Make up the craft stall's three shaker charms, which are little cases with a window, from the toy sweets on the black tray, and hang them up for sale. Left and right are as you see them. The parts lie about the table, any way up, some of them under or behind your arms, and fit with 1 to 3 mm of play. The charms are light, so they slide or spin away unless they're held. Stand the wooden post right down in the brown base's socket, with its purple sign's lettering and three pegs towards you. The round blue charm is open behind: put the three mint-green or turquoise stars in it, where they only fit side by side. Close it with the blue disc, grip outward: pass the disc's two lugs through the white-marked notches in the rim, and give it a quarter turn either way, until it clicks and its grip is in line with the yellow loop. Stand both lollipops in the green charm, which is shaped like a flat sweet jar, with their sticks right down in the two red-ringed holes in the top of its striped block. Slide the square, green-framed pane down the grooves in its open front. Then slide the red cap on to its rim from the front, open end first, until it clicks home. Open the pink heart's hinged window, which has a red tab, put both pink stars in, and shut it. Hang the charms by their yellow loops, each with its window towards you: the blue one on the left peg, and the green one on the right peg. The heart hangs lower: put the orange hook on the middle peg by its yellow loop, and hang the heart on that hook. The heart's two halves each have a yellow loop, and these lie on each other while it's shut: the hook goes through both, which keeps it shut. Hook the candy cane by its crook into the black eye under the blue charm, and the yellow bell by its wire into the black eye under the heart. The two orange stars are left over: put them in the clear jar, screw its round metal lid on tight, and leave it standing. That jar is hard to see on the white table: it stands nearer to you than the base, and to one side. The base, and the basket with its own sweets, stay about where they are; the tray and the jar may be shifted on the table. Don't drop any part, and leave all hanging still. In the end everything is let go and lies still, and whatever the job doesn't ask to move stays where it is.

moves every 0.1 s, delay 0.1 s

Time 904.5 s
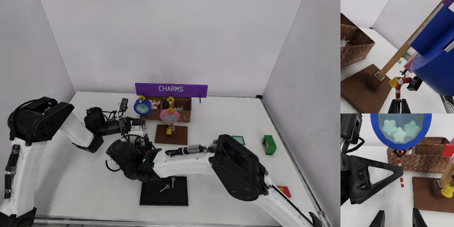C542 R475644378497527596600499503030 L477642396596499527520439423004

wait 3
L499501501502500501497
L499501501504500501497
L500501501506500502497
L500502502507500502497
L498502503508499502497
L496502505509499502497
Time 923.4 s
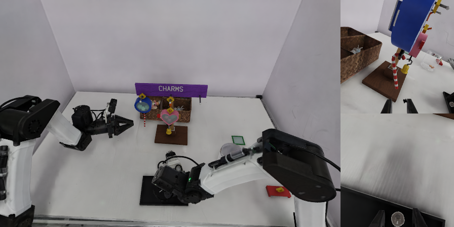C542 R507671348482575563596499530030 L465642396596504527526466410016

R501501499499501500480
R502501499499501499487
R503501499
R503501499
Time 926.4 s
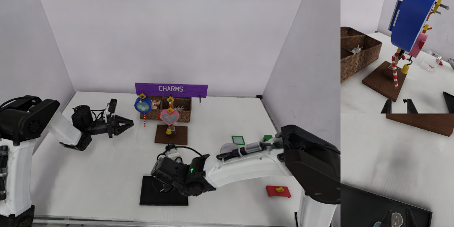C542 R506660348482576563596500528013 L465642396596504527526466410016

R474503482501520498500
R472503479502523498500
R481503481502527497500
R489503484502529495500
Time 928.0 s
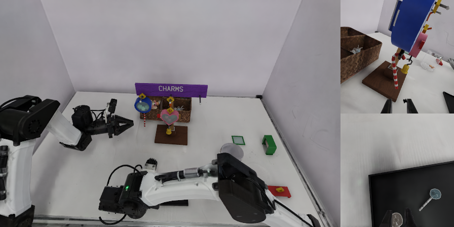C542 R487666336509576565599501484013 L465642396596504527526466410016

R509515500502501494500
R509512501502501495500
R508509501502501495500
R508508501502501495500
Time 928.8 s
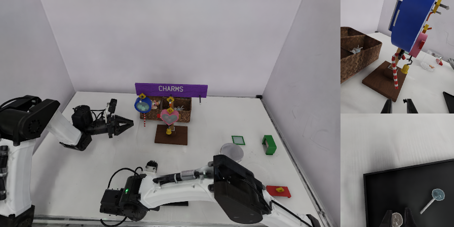C542 R488670336511575565599500483013 L465642396596504527526466410016

R504500500
R503498499
R501498498
R501498498
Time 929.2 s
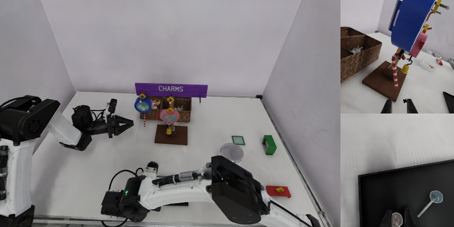C542 R489670337513573567599498483013 L465642396596504527526466410016

hold
hold
hold
hold
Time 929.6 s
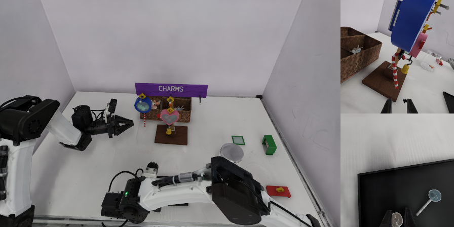C542 R489670336513573567599497483013 L465642396596504527526466410016

R500499500499500500514
R500499500499500500514
R499498500499500500510
R499498500
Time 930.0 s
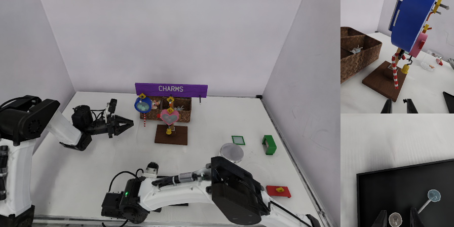C542 R489670336514573567599497483026 L465642396596504527526466410016

R499498500
R498499500
R498499500
R498499500
R498499500
R498499500
R497499500
R497499500
R497498500
R498499500
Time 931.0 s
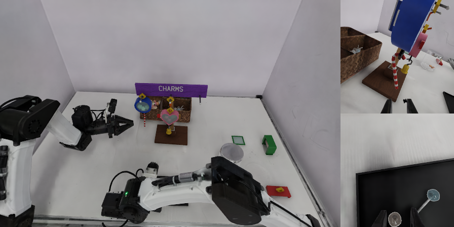C542 R489670336514573567599497483026 L465642396596504527526466410016

hold
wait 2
R499492495
R498485491
R497476486
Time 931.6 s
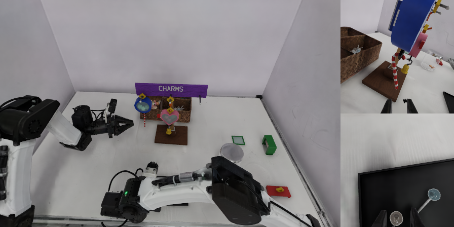C542 R489669336513574566599497483026 L465642396596504527526466410016

R497471481
R506466489499504501500
R516463500498507500500
R527465515497511501500
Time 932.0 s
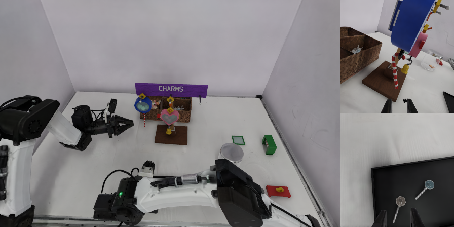C542 R488662332513574566599496484026 L465642396596504527526466410016

R532464525497513502500
R534465532497515503500
R528476524498511502500
R531483519497510500500
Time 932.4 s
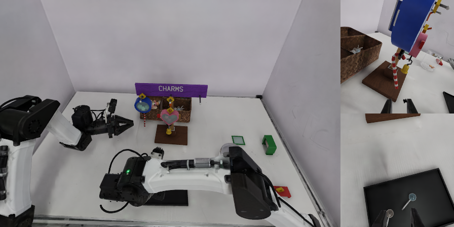C542 R495651341519576562596499472026 L465643396596504527526466410016

R533486516497510500500
R538483519496512500500
R530484516497510501500
R533483518497511502500
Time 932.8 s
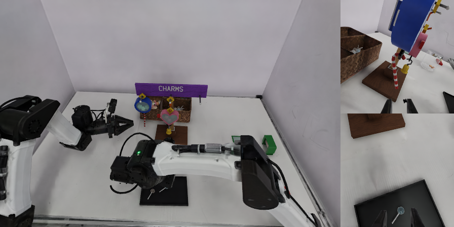C542 R503646347523578558593499464026 L465643396596504527526466410016

R536484516497511501500
R541484517496513501500
R532487513497510501500
R536487513497511501500
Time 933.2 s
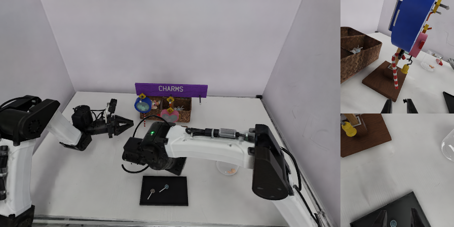C542 R511641353527580553589500454026 L465643396596504527526466410016

R539489511497512501500
R545488512496513501500
R535490509497511501500
R537489508497512502500
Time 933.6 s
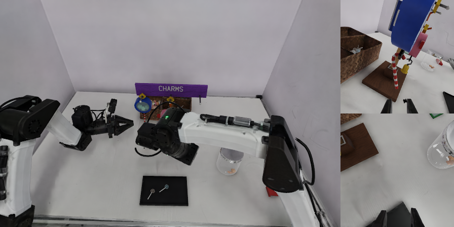C542 R522637358531582548584500445026 L465643396596504527526466410016

R539491506497512502500
R546492506496514502500
R537493504497511502500
R539494504497512502500
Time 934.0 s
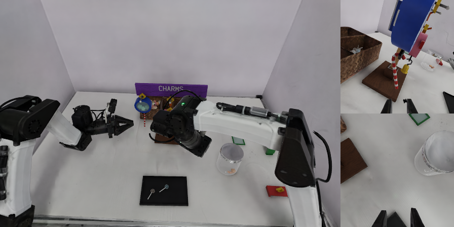C542 R532633361534584542577501436026 L465643396596504527526466410016

R540497500496512502500
R546498500495514502500
R537498500496512502500
R538499498497513503495
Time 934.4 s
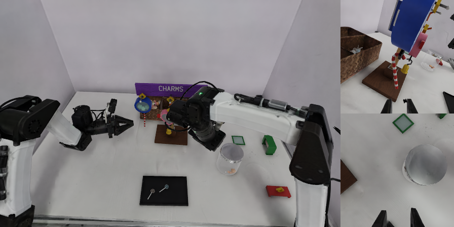C542 R542631363536586536571500429026 L465643396596504527526466410016

R540502494497513503495
R546505492496515503500
R535503496497512503500
R534505495498513504500
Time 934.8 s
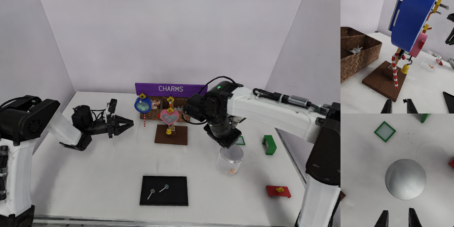C542 R557629363538588528560500420022 L465643396596504527526466410016

R535509492498513504500
R542513488497516505500
R532509492498513504500
R531510491499514505500
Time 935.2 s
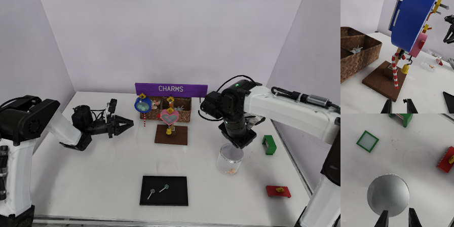C542 R569630361539590521549499413022 L465643396596504527526466410016

R530515487499514505500
R538520482497516505500
R530515487498513505500
R527516486499513505500
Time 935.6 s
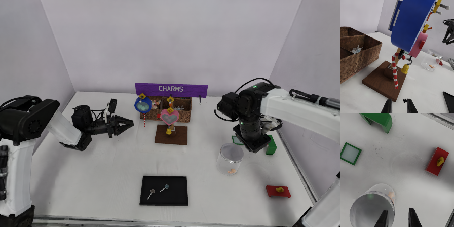C542 R579633357538592514537499407022 L465643396596504527526466410016

R525521483499513505500
R531527477498516506500
R525520483499514505500
R522521483500514505500
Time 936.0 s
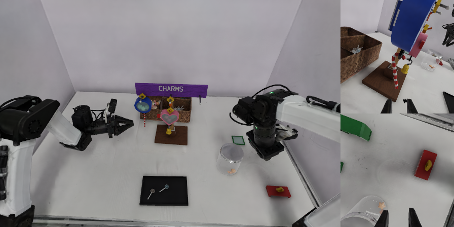C542 R587637352535593508527499404022 L465643396596504527526466410016

R520524481500514505500
R523531476499515505500
R520525481499513505500
R514522485500511505500
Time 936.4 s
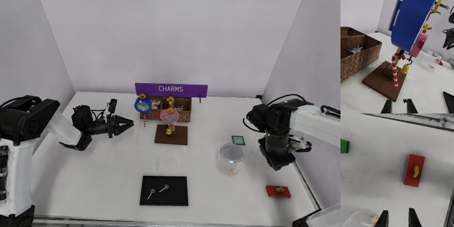C542 R596643345532595503512499401022 L465643396596504527526466410016

R509521487500510505500
R509522485499509504500
R508520486499509503500
R506517488500508503500
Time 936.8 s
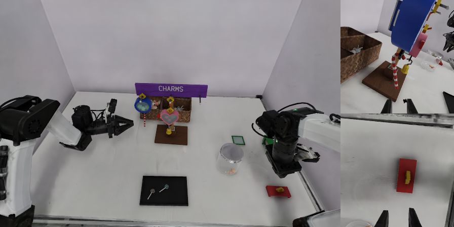C542 R599647341529596501505499400022 L465643396596504527526466410016

R505516490500507502500
R505515490499506502500
R505514491499506502500
R505514491499506502500
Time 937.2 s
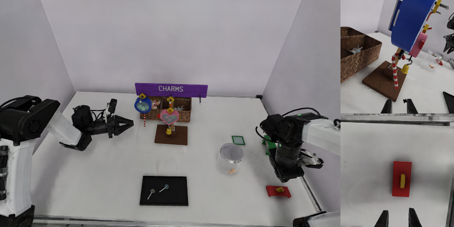C542 R600649340527596500501500400022 L465643396596504527526466410016

R505514490499506502500
R503513492499505501500
R502511493499504501500
R500509495498503501500
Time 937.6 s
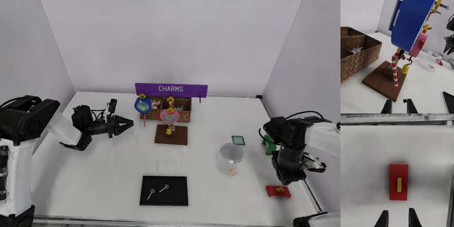C542 R602651338526596500498500400022 L465643396596504527526466410016

R500509495498503501500
R501509495498503501500
R501509495498503500500
R501507495
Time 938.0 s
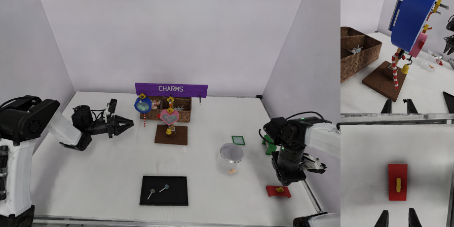C542 R602651338526597499496500400022 L465643396596504527526466410016

R500505497
R500503499
R500503499
hold
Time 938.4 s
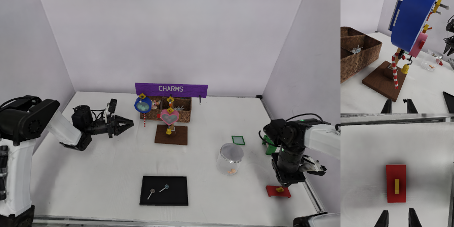C542 R602653337526597498495500400022 L465643396596504527526466410016

hold
hold
hold
R502510499
R505520499
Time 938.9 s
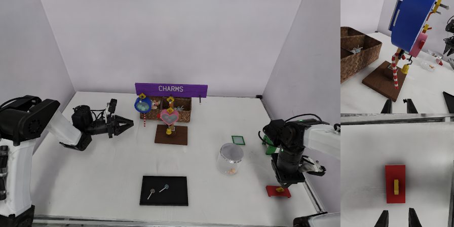C542 R602653337526597498495499400022 L465643396596504527526466410016

R505519499
R505518503501498500500
R504515507503497501500
R503515506502497501500
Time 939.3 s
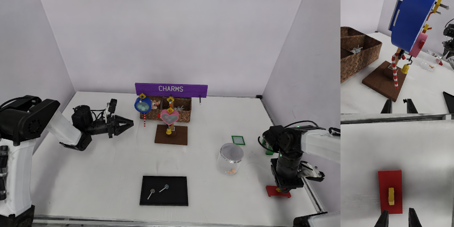C542 R603659336526596496493498400022 L465643396596504527526466410016

R503514505502497500500
R502511506502497500500
R502510506502497500500
R502506505
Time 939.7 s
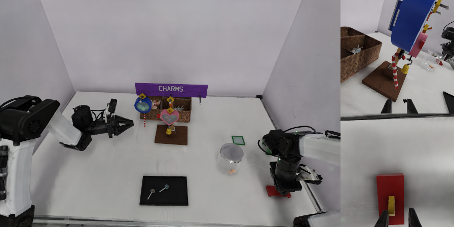C542 R604664336526597497494498400022 L465643396596504527526466410016

R502506505
R503507504
R503509503
R503508503
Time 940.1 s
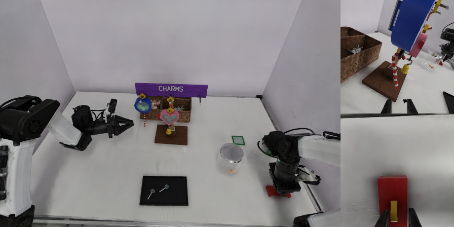C542 R605666336526597497494499400022 L465643396596504527526466410016

R502504504
R502501504
R502500503
R502500502
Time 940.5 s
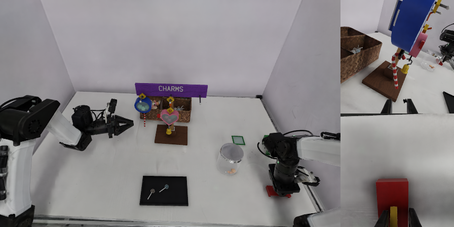C542 R605668337526597497494499400022 L465643396596504527526466410016

hold
hold
hold
hold
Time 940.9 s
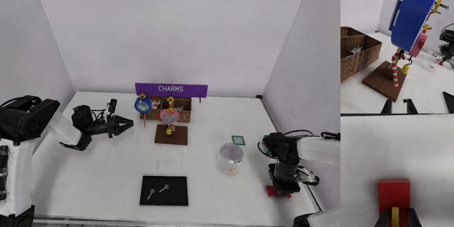C542 R605668337525597498496499400022 L465643396596504527526466410016

hold
R501499500500500500485
R500499500500501500485
R500500500500501500493
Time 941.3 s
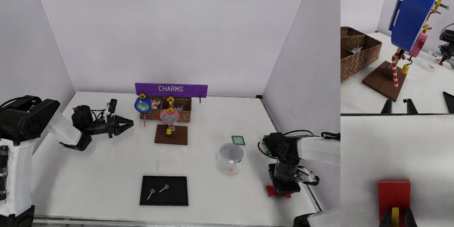C542 R605668337525597498496499400007 L465643396596504527526466410016

hold
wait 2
R500490501
R500479501
R500470502
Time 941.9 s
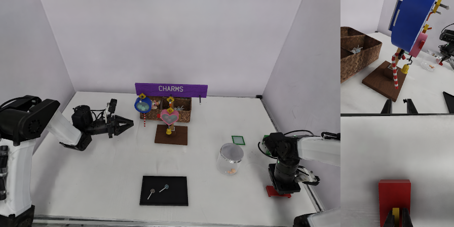C542 R605667336526597497496498400007 L465643396596504527526466410016

R500462503
R500470502
R500481498
R500490496
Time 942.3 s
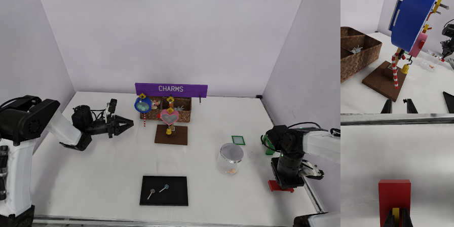C542 R605660338525597499496500400007 L465643396596504527526466410016

R500492499
R500492502
R500493503
R500494504
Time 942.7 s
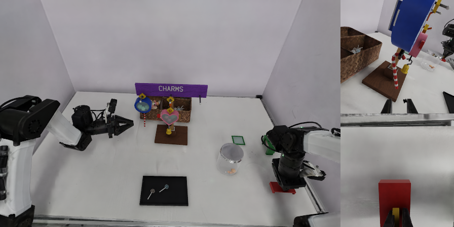C542 R605659336526597497496498400007 L465643396596504527526466410016

R500495503
R500497502
hold
hold
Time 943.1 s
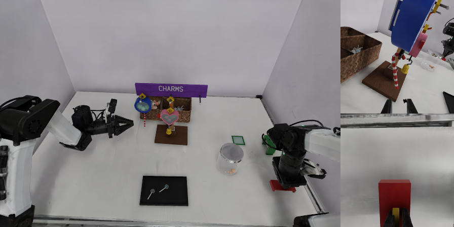C542 R605658337525597498496499400007 L465643396596504527526466410016

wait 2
R495496495498492501500
R491491490497483502500
R487490489495476503500
R484491490493472504500
R483495492491470504500
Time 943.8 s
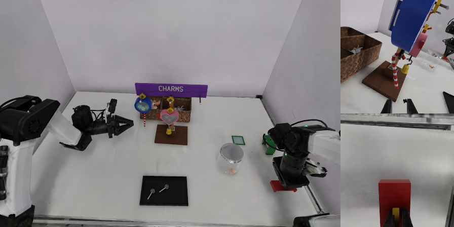C542 R604655336525597501507499400007 L465643396596504527526466410016

R483497493491469505500
R483497495491469505500
R482496496492468505500
R482496497492468505500
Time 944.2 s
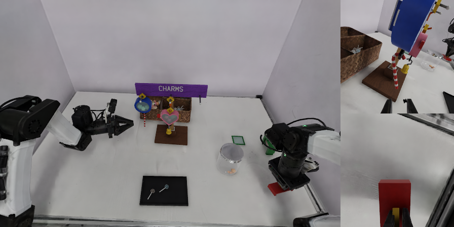C542 R600653334522598500535492407007 L465643396596504527526466410016

R481497497492468506500
R482498497493468506500
R481498497493468506500
R481499498493468506500
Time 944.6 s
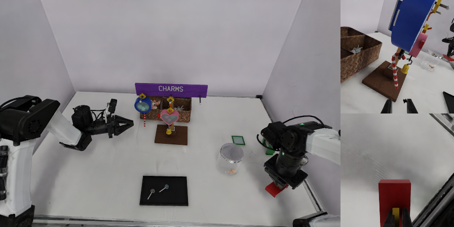C542 R596652334519598500557489418007 L465643396596504527526466410016

R480498498494468506500
R481499499494468506500
R480499499494468505500
R480499499494468505500
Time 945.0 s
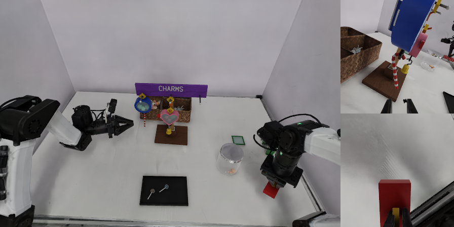C542 R591651333515599500579488440007 L465643396596504527526466410016

R480500499493468505500
R480501499493468505500
R480502498493468505500
R479502498494467506500
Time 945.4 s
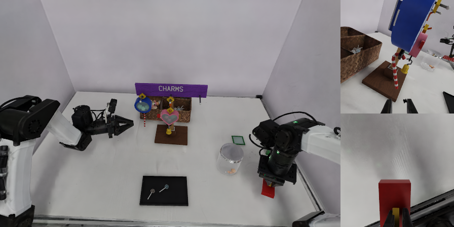C542 R587650334512599499593489464007 L465643396596504527526466410016

R479501499494467506500
R479501499494468506500
R478501500495468506500
R478502499495468506500
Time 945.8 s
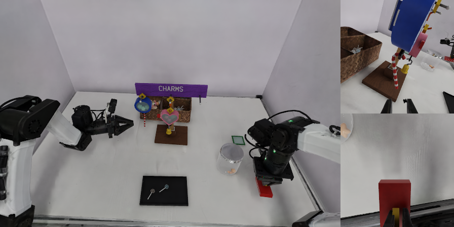C542 R583650334509600499599491488007 L465643396596504527526466410016

R478503499495467506500
R478503500495467506500
R478503500496467506500
R478502500496469507500
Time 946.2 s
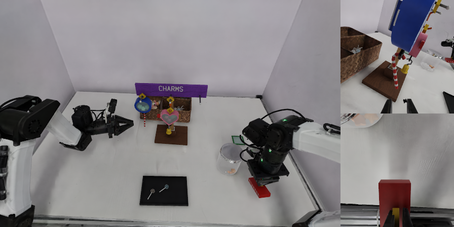C542 R579650333507600497599494516007 L465643396596504527526466410016

R479502500497472507500
R481502501497475506500
R481503501497477506500
R481503501498477506500
